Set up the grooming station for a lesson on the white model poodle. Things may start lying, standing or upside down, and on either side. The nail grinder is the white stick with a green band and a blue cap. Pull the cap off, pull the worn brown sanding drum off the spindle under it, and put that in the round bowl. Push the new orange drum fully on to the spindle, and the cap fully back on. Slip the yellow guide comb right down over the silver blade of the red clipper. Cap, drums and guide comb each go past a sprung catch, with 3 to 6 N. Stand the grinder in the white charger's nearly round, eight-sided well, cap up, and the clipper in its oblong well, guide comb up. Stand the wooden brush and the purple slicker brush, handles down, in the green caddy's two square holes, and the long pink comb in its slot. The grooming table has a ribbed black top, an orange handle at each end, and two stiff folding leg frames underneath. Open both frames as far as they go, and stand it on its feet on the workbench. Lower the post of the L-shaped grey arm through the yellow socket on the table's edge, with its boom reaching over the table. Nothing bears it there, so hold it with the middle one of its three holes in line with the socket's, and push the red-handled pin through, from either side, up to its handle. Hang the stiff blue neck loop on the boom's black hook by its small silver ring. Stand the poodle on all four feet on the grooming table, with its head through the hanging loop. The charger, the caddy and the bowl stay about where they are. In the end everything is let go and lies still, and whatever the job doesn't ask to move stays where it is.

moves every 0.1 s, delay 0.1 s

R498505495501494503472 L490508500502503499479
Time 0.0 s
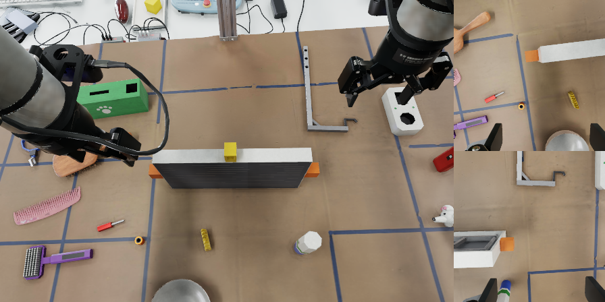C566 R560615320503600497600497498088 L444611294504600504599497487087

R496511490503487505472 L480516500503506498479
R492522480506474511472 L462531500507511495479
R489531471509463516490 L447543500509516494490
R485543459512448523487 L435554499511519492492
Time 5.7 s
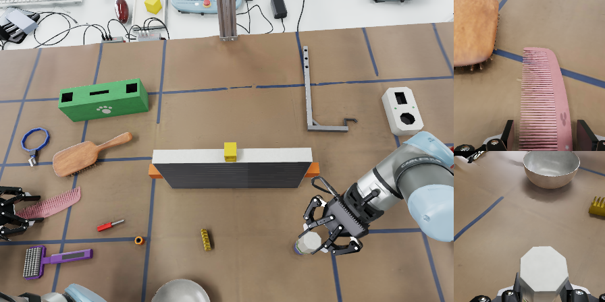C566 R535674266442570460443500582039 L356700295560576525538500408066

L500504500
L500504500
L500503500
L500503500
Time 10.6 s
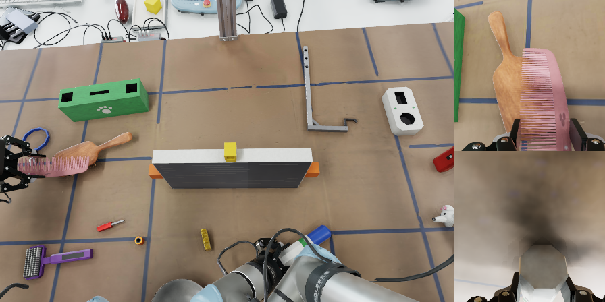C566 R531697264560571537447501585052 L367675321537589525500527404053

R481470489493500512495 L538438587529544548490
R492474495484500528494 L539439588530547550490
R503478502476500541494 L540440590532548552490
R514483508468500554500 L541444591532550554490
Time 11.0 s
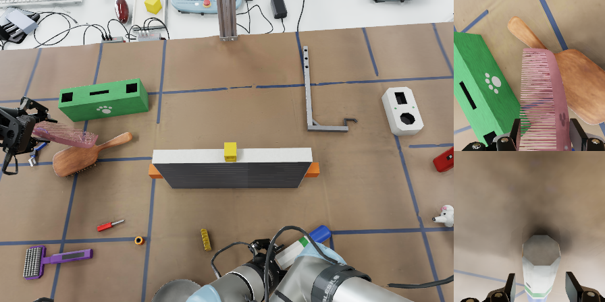C566 R527690261550582529448501585054 L376660344510591540448539424053

R520485513463500564500 L542450591533551555490
R520485515464500565500 L540461585531547552490
R518485516467500563500 L538470578528543548490
R514485514475501552500 L532483564523535539490
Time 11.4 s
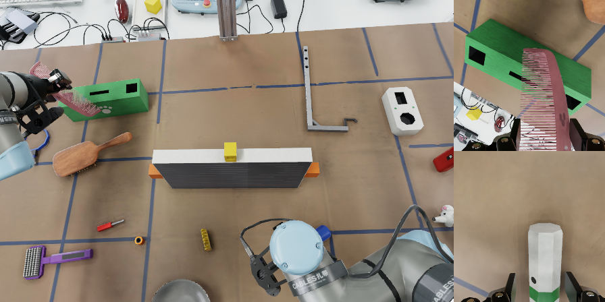C566 R532689263510599501448505585054 L384650363494580560413525458053

R511487513481501542500 L526492551518527531490
R507490509488501528500 L518497534512518520490
R504493506493501517500 L511499521508511512490
R502495504497501509500 L506500512504506507490
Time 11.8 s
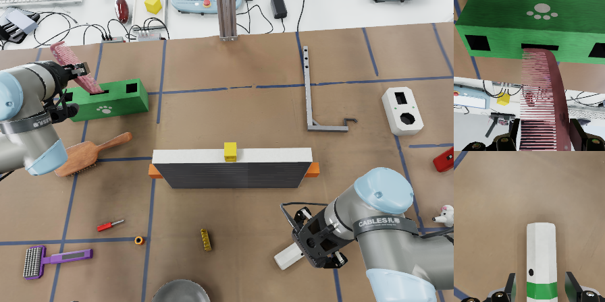C566 R535686266474595482447501585054 L391647376490567574401503484053

R501497502498501504500 L503499506502503503490
L502499503
L501499502
hold
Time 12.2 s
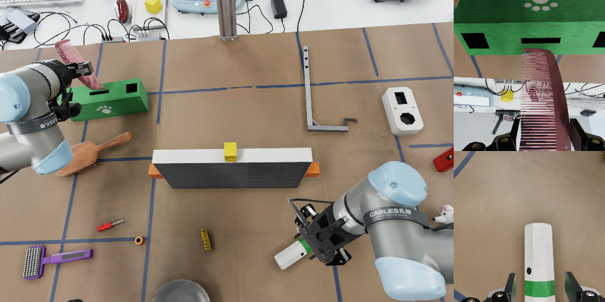C566 R536685266468593480448500585054 L392647378490565576401500488053

hold
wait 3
R496512498 L499506499500499501490
R492523496 L499512498
R490532495 L499516498
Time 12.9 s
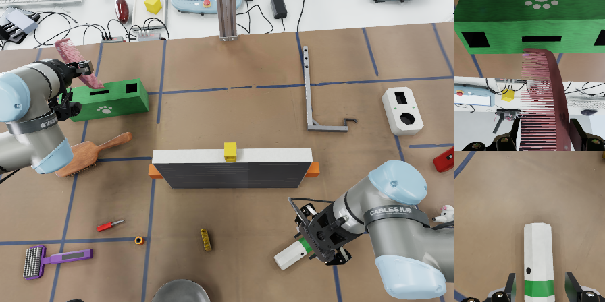C566 R535685267468593480448501586054 L392647379490564576401500488053

R488537493 L499518498
R488536492 L499521498
R488534492 L499523499
R491525494 L499532499
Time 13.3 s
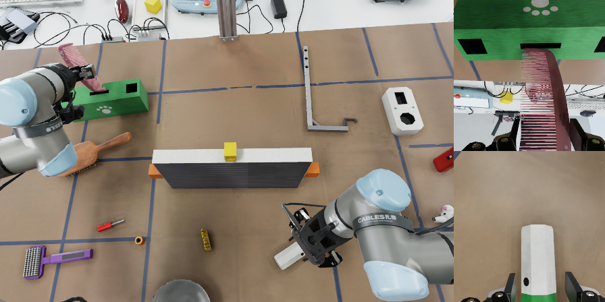C566 R533693265468593480448501586054 L392651378490564576401499487053

R494516495 L499539499
R497508497500500501460 L499545499
R498503498500500501460 L499549499
R499500498500500501460 L499544499
